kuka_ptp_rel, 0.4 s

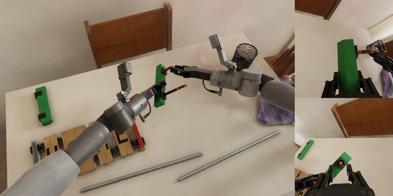R joints 68 63 -98 -77 107 1 27, 586 -253 161, 71 64 -29, 46 -74 -50, 29. L joints -61 10 83 -67 -118 5 17, 567 -182 116, 56 -71 -43, -28 -65 71, 40. Camera 121 20 811, 50 -18 -85, -33 -94 0

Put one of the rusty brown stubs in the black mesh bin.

R: PTP_REL {A1 -0.12, A2 -1.21, A3 0.07, A4 0.96, A5 0.11, A6 -0.06, A7 -0.19}
R: GRIP(27.6)
L: GRIP(0.0)
